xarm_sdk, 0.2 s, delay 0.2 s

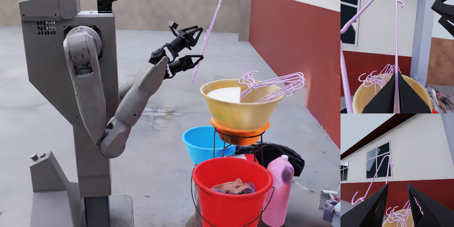R 498 -89 861, 81 20 56, 29 -95 -9, 45. L 530 -16 720, 86 -31 40, -38 -92 10, 6. Camera 164 -1766 1090, 12 93 -34, 99 -13 0
right.set_servo_cartesian([498.4, -89.4, 861.2, -8.8, -55.8, -155.6])
right.set_gripper_position(422)
left.set_servo_cartesian([529.6, -15.5, 720.1, 14.4, -65.8, 144.6])
left.set_gripper_position(58)

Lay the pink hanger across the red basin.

right.set_servo_cartesian([503.4, -77.5, 902.9, -7.7, -51.4, -155.7])
right.set_gripper_position(437)
left.set_servo_cartesian([530.2, -59.1, 759.7, 3.5, -58.2, 151.1])
left.set_gripper_position(2)
